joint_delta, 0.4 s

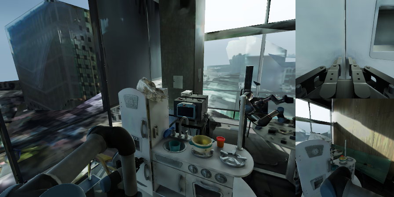R joints -157 0 91 -271 -121 -89, 576 251 -92, 99 -14 -1, 1 -1 100, 15. Camera -84 -367 585, 77 60 -24, 60 -80 -7

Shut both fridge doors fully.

R497500493507508498501
